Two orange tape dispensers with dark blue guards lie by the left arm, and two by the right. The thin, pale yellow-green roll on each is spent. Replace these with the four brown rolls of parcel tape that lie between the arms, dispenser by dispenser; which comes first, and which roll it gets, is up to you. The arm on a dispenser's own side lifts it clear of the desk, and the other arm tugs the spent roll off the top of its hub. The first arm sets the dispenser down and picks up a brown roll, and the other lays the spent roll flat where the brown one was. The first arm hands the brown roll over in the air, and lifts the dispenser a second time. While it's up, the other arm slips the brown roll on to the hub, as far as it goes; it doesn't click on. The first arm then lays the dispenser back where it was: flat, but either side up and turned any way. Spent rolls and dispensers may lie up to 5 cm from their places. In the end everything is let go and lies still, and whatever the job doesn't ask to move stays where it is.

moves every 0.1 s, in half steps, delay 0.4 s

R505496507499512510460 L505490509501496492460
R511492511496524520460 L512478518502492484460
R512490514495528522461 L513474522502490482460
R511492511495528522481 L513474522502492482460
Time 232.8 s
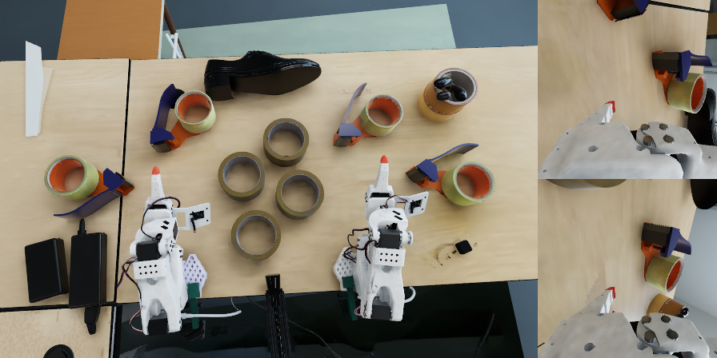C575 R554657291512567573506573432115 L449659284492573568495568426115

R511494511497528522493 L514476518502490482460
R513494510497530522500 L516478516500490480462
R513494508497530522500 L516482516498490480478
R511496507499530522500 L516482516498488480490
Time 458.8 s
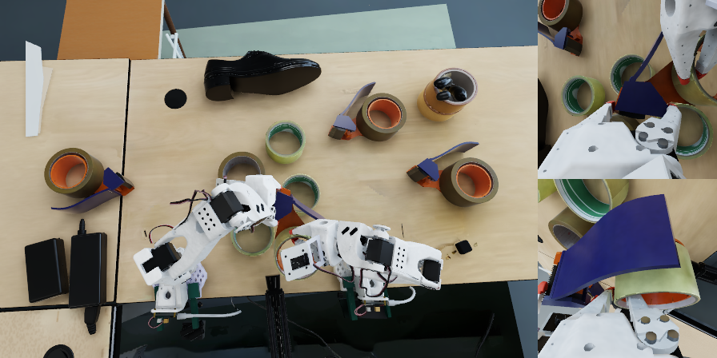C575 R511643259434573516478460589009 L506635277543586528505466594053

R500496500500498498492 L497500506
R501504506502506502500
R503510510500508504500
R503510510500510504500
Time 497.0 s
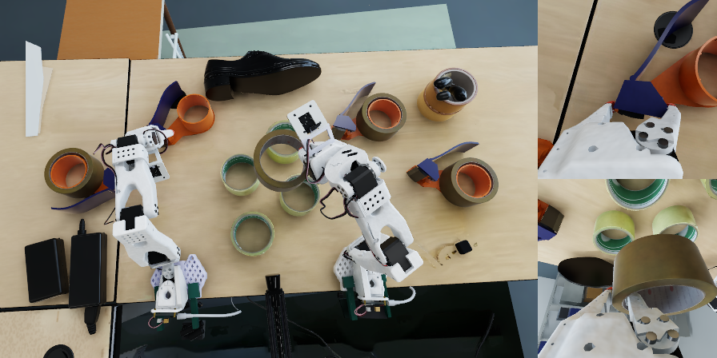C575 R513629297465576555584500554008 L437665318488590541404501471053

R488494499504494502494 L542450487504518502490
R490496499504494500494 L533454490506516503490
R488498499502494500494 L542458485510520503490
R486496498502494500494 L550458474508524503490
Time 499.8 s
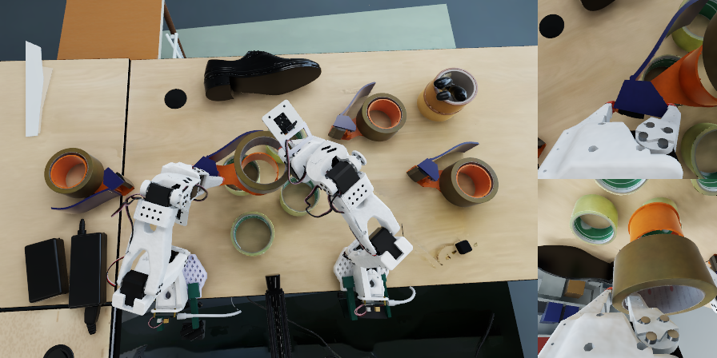C575 R505629297458575551577500564008 L469646293512587548407494535053

L502496502
hold
L502496500
hold
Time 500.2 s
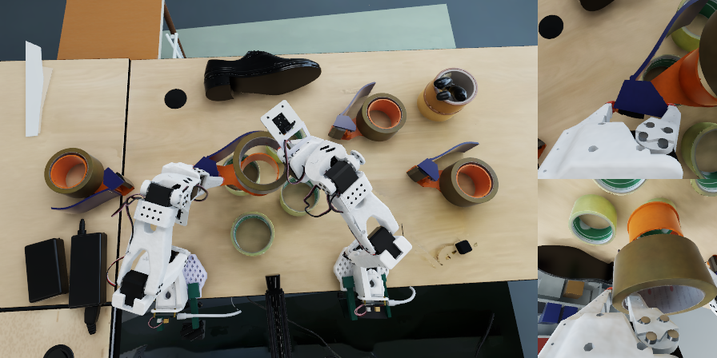C575 R504629297457575550576500565008 L469646293513587548407494536053

hold
hold
hold
R507508493507502511494
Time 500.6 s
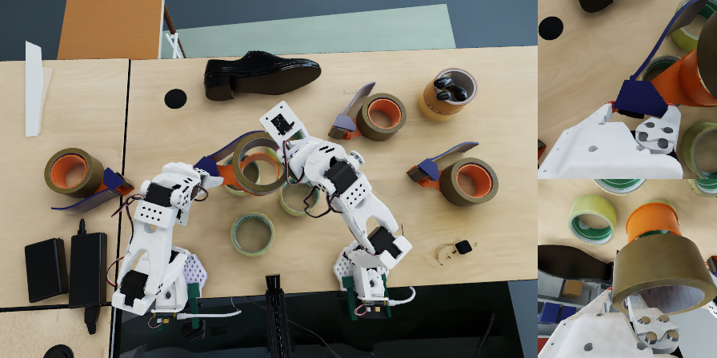C575 R504629297457575550576499565008 L469645293513587548407494536053

R512516485515504522494
R514522486517504526494
R511526489513506524494
R506522497506504513494
R500514500503502506494
R493508505
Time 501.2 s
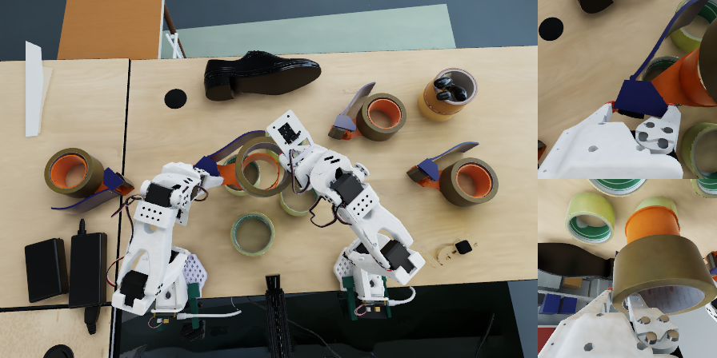C575 R505631295451568555576501565008 L469645293513587548407494536053

R491504509504500502494
R489502509
R489506509
R493508509497500496494
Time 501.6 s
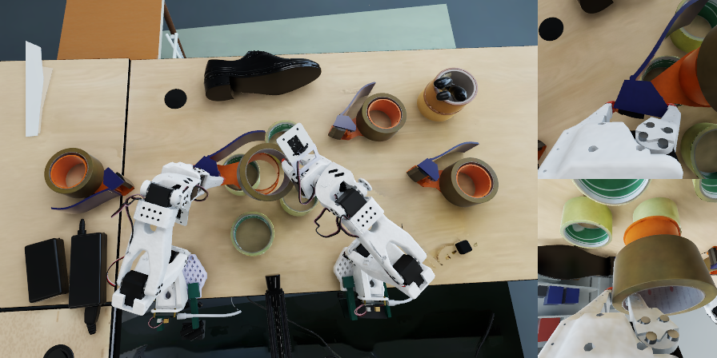C575 R506636294448562559577504564008 L469645293513587548407494536053

R495512507493498489494
R495514505490496483494
R497514506488496480494
R496512503490498485494
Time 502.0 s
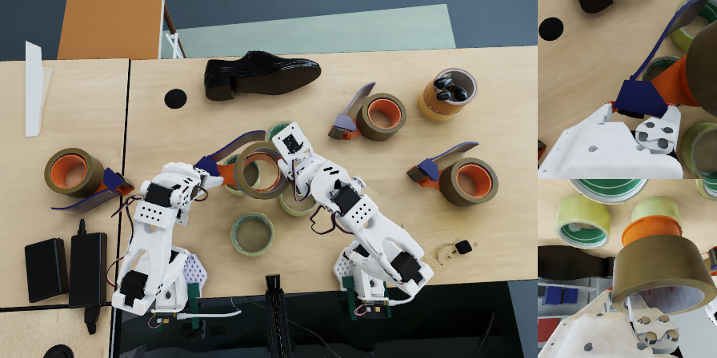C575 R504637296447562558576504565008 L469645293513587548407494536053

R498510504493500491494
R498512504497498494494
R498512504498500496494
R498510504
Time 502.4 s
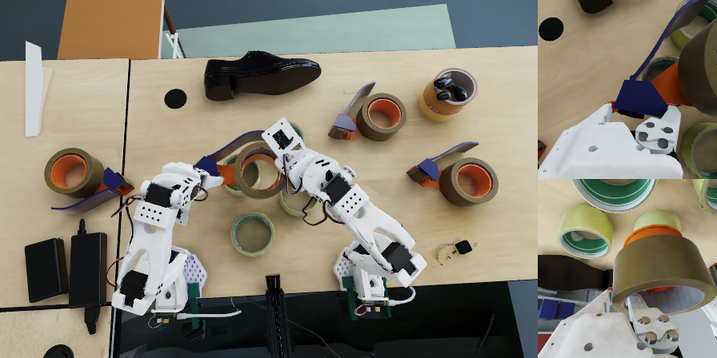C575 R503641297455573551575500566008 L469645293513587548407494536053

R498504502
hold
hold
hold
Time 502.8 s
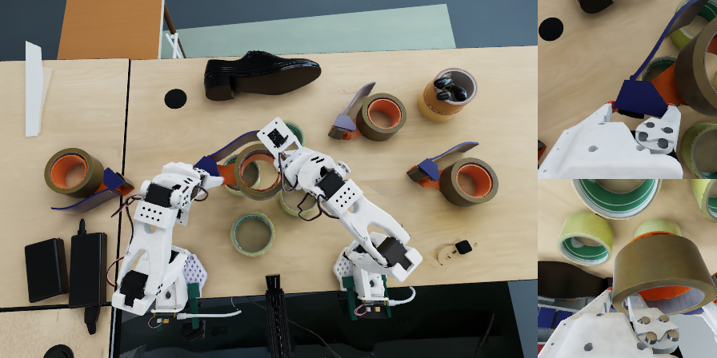C575 R503643297457576549574499567008 L469645293513587548407494536053

hold
R507508505497502496516
R513518506493504491516
R512516503495504493513
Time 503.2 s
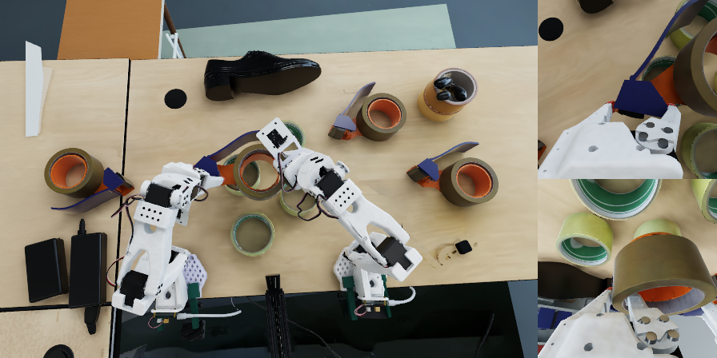C575 R503643297457576549574499567008 L469645293513587548407494536053

R508512501497502496500
R506496501
R504482500
R513460492500502498500
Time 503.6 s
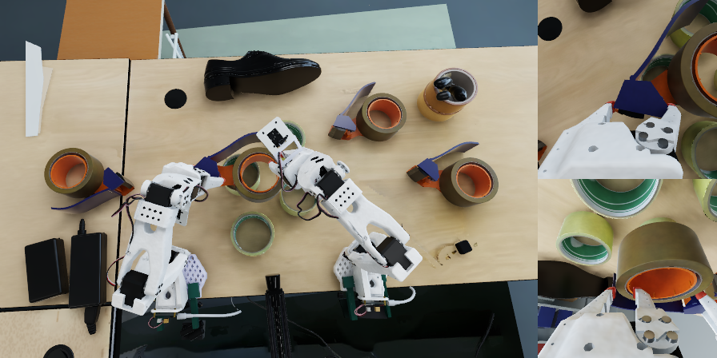C575 R503643297457575549574499567020 L469646293513587548408493537053

R520450482
R518458486
R523470491500506498500 L484492514500486498490
R531478492497508496500 L470486529500476498490
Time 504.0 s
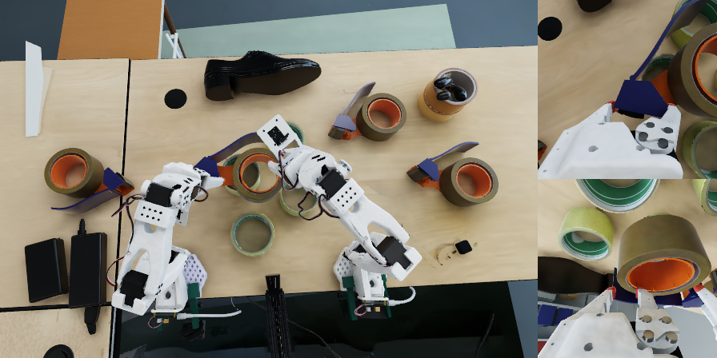C575 R503640297457575549574499567022 L469646293513587548408493537053

R537486496495514495500 L461484540498470498490
R536496502495516495500 L454488545494466497490
R535510506493518493500 L448496546492464497490
R533516508491518493500 L442498545494462497490
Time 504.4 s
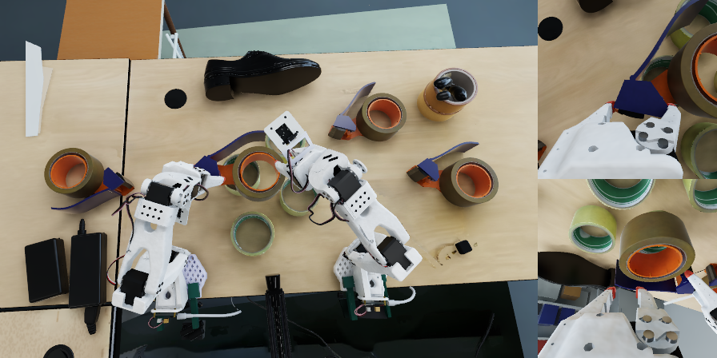C575 R507632294458576550575499566022 L468645294512587548406494534053

R524514505493512493500 L462500530496476498490
R523518507493512495500 L460506527496478498490
R529520512493516495500 L448512532496472498490
R523518511493514495500 L452510526496474498490
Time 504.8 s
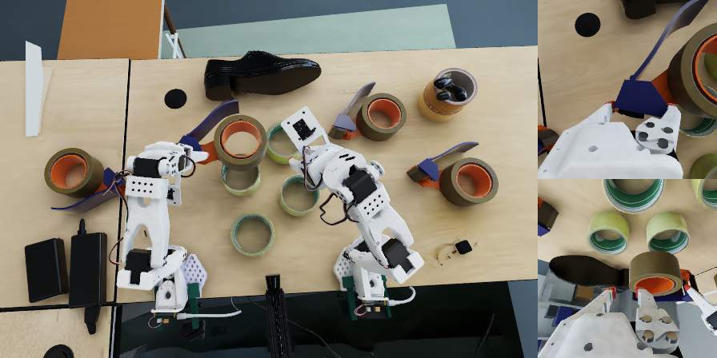C575 R514629295464577553582498558022 L458644304500589546400497507053

R525518513494516497500 L454514527500476498490
R530524516492520497500 L448524530500474496490
R525520509492516497500 L457522525500480498490
R529524510492516497500 L456522527504482498490
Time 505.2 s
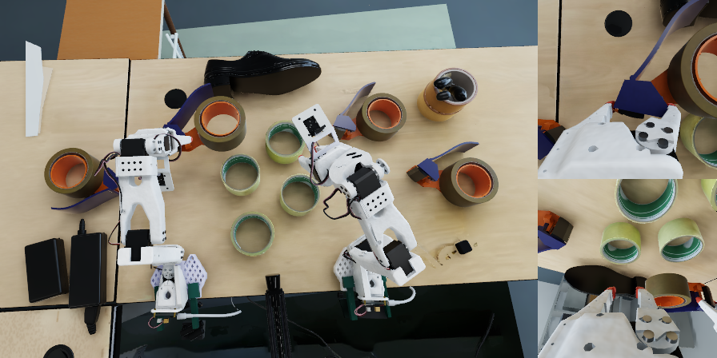C575 R518632297471580553586497551022 L448646310494590542401498489053

R537528515493520495500 L464532534508484499490
R527524509492516497500 L477526521506490499490
R522520505492512497500 L491526507
R526522505492514497500 L504536502502502500490
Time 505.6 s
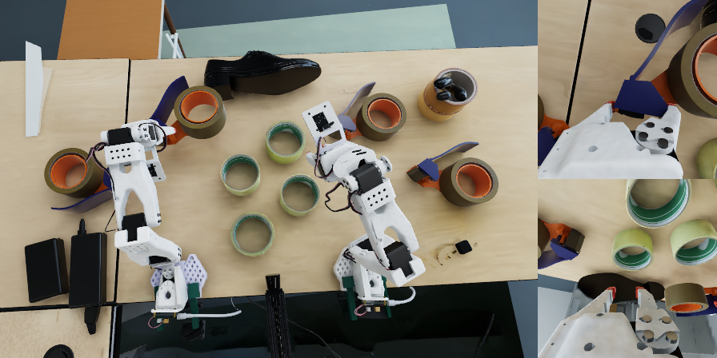C575 R522635299477581553590498543022 L441650314490591540403500477053

R526522505492514497500 L506540501
R522520503494512499500 L506530501
R520518502494512499500 L502522500
R518518500494512499500 L500520498
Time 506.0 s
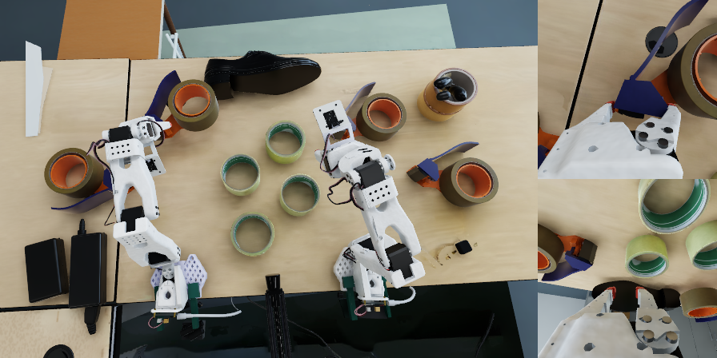C575 R527639301483583553594497535022 L438657318488589543404501472053

R518516500494510499500 L500514500
R518516500494508497500 L502512500
R516514500494508499500 L500512500
R516516500494510499500 L500514498
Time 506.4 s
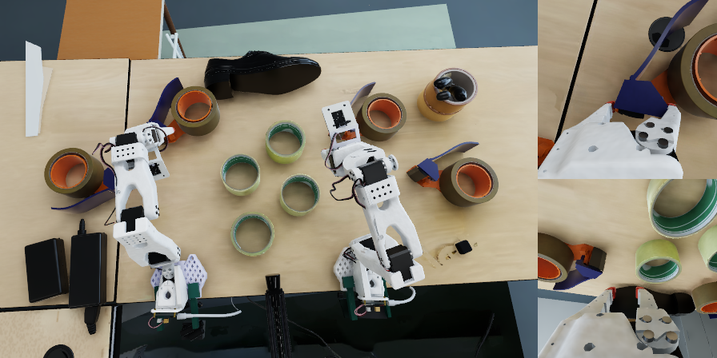C575 R531642302488585552596497527022 L437663318488589543404501472053

R514514500496508500500 L500512498
R510510499496506500500 L500506498
R506506499 L502506498
R506504499 L502506498
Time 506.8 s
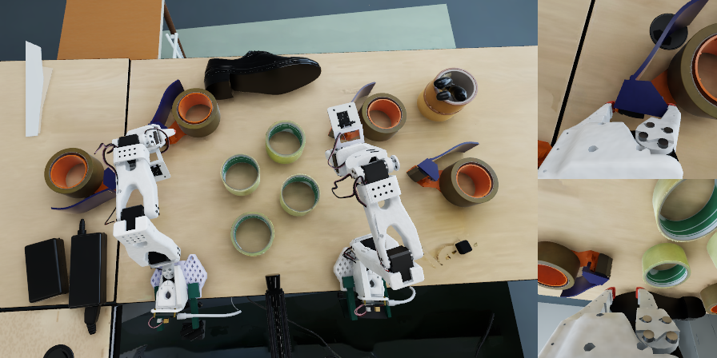C575 R533644302490585551597497523022 L437665318488589544404501472053

R506504499 L502504498
R504506498 L502506498
R504506498 L502506498
R504506498 L502504498
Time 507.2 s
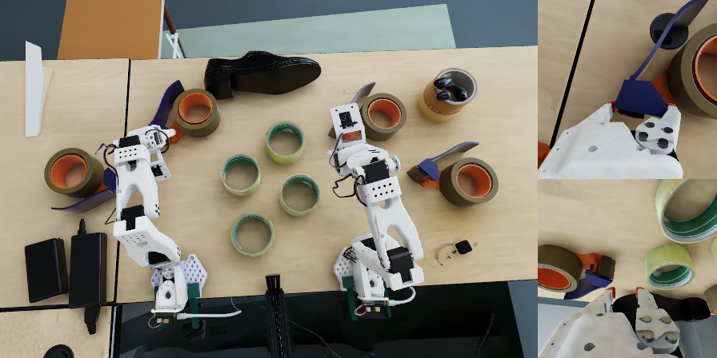C575 R534645302491586551598497522022 L437665319488589544404501472053

L502504498
L500504498
hold
L491504493494498501516
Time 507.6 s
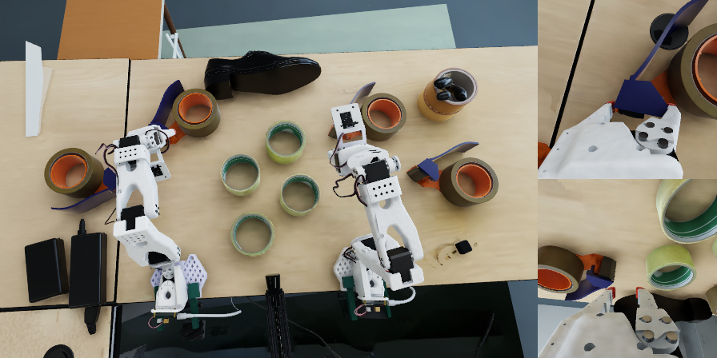C575 R534645302491586551598497521022 L437665319488589544404501471053

L480504485492498501516
L484498484492498501514
L496496481490500499500
L501468472494500499500
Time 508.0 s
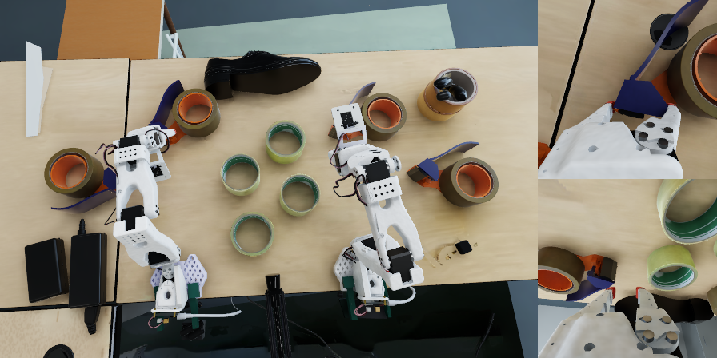C575 R534645302492586550598497521022 L437665319488589544404501471053

L505440462
L510432469
L515440478496502500500
L514438484500502500500
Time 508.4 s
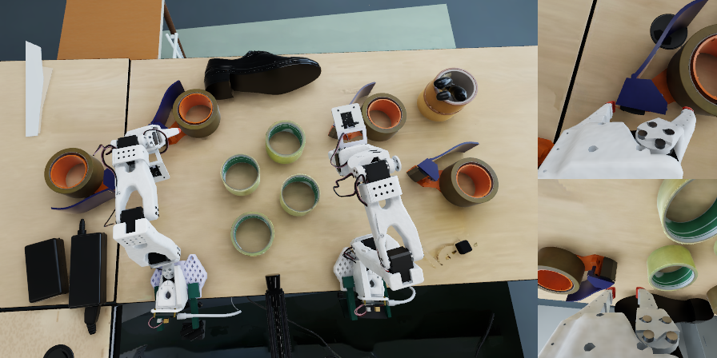C575 R534645302492586550598497521022 L437662317488589544404501472067

L510440481500500500500
L505468489
L502494496
L499506494494500499500
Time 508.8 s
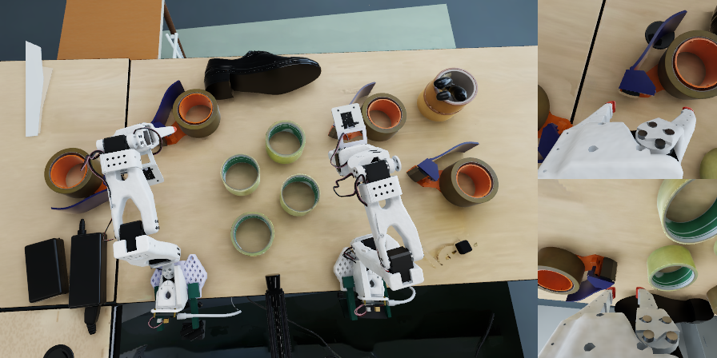C575 R534645302492586550598497521022 L439646312488589545404501471067

L501506494
L498508496494502499500
L498506496494502499500
L500506496
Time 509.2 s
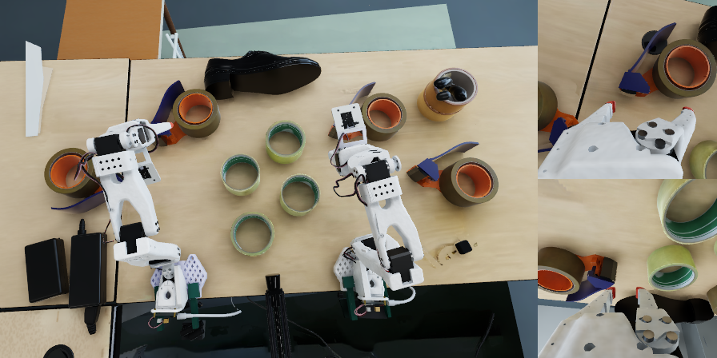C575 R534645302492586550598497520022 L440641311487588547404502471067

hold
hold
hold
hold
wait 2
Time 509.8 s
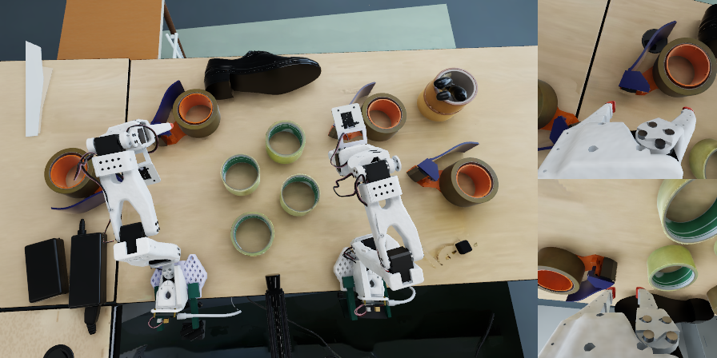C575 R534645302492586550598497520022 L440641310488588546404502471067

hold
hold
hold
hold
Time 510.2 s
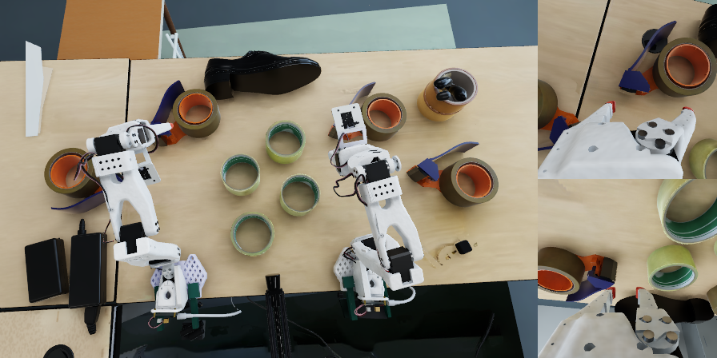C575 R534645302492586550598497520022 L440641310488588546404502471067

hold
hold
hold
hold
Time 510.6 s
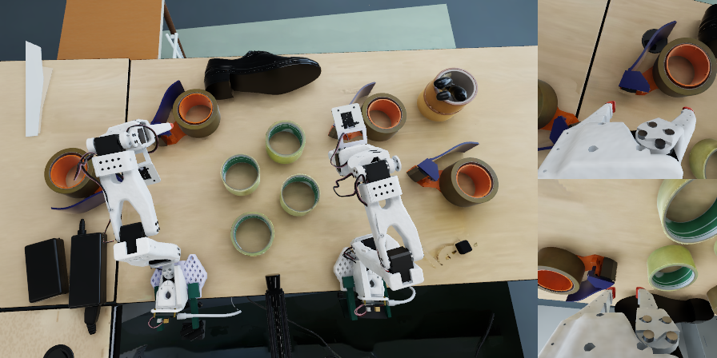C575 R534645302492586550598497520022 L440641310488588546404502471067

done
